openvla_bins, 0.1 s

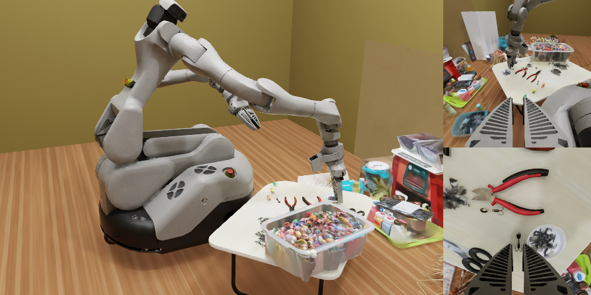R 476 208 1973, 21 92 34, -7 -33 94, 20. L 155 -95 2219, 52 73 -45, -79 21 -57, 21. Base. Head -54 47. Camera 895, 0 -94 -34

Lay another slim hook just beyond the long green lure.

128 130 128 128 128 128 45 128 128 128 128 128 128 47 128 128 128 128 128
